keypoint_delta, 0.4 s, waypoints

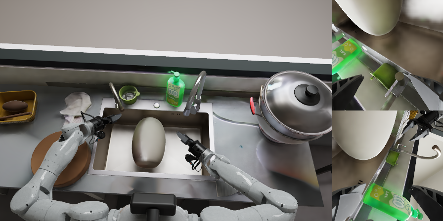R 93 1127 443, -70 14 70, -34 -92 -16, 79. L -260 1126 546, 60 49 63, -74 65 20, 79. Camera 1193, 1 89 46, 100 -1 0

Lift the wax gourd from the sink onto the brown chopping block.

R510494534491509487449578400 L514500504508496500508569417
